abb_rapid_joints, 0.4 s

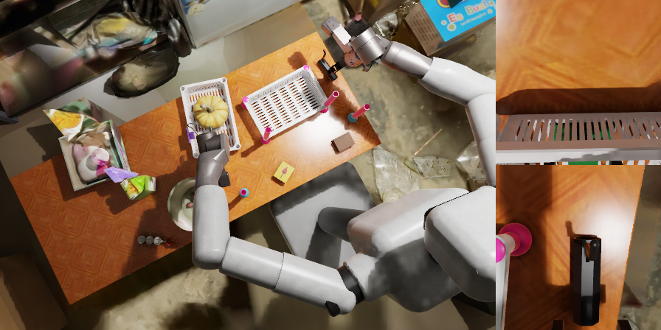R joints 65 29 -73 -65 125 61 -60, 543 -177 86, 17 2 -99, 14 -99 0, 43. L joints -91 44 127 -70 69 -44 -5, 508 323 39, 20 -5 -98, 25 97 0, 44. Camera 280 312 1258, 8 -4 -100, -46 -89 0
T_ROB_R: MoveAbsJ [65.5,28.6,-72.8,-64.8,124.7,61.5,-59.7], vmax, fine, tool0;
T_ROB_R: g_MoveTo 43.3;
T_ROB_L: MoveAbsJ [-90.5,44.2,126.5,-69.7,68.7,-43.6,-5.3], vmax, fine, tool0;
T_ROB_L: g_MoveTo 43.6;

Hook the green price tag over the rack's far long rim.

T_ROB_R: g_MoveTo 44.4;
T_ROB_L: MoveAbsJ [-88.5,42.8,126.7,-67.4,69.2,-42.4,-4.2], vmax, fine, tool0;
T_ROB_L: g_MoveTo 0.0;
